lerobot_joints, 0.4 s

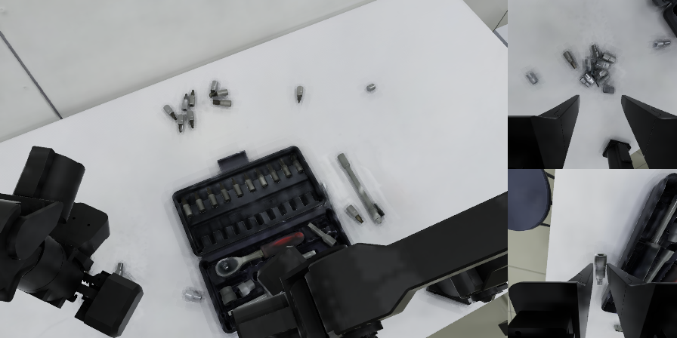R joints 39 84 53 -61 0 -22, 26 -86 60, 0 -3 -100, 97 26 -1, 13. L joints 34 82 61 -70 0 15, 190 182 101, -1 1 -100, -76 -65 0, 50. Camera -5 26 703, 39 -18 -90, -43 -90 0
{"right_j1.pos": 38.6, "right_j2.pos": 83.9, "right_j3.pos": 53.1, "right_j4.pos": -60.8, "right_j5.pos": 0.2, "right_j6.pos": -21.6, "right_grip.pos": 15, "left_j1.pos": 33.9, "left_j2.pos": 82.0, "left_j3.pos": 61.3, "left_j4.pos": -70.2, "left_j5.pos": -0.2, "left_j6.pos": 15.4, "left_grip.pos": 58}

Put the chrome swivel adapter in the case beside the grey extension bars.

{"right_j1.pos": 29.5, "right_j2.pos": 77.0, "right_j3.pos": 55.6, "right_j4.pos": -69.8, "right_j5.pos": 0.2, "right_j6.pos": -19.7, "right_grip.pos": 0, "left_j1.pos": 33.9, "left_j2.pos": 82.0, "left_j3.pos": 61.3, "left_j4.pos": -70.2, "left_j5.pos": -0.2, "left_j6.pos": 15.4, "left_grip.pos": 57}
